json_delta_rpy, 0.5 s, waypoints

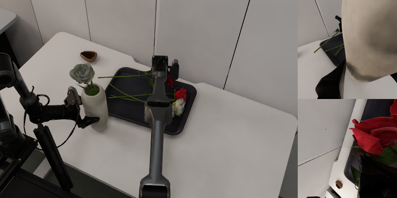R 576 -50 81, 45 19 -87, -82 -31 -49, 2. L 244 92 135, 69 -58 -43, -65 -76 0, 93. Camera -374 -452 1205, 56 27 -78, 43 -90 0

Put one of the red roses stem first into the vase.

{"right": {"position": {"x": 13.1, "y": 2.8, "z": 179.9}, "rotation": {"roll": -18.2, "pitch": -22.1, "yaw": 25.5}, "grip": 0.00}, "left": {"position": {"x": 0.0, "y": -0.1, "z": 0.0}, "grip": 0.52}}
